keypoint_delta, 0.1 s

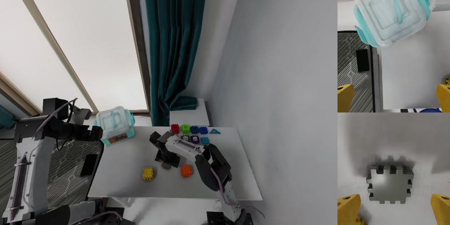R -10 800 320, 3 100 -3, 94 -4 -33, 78. L -366 520 343, 1 87 49, 100 2 -6, 94. Camera 840, 0 75 67, 100 1 0

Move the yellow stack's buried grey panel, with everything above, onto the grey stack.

R476450487483495498498504517 L500500500
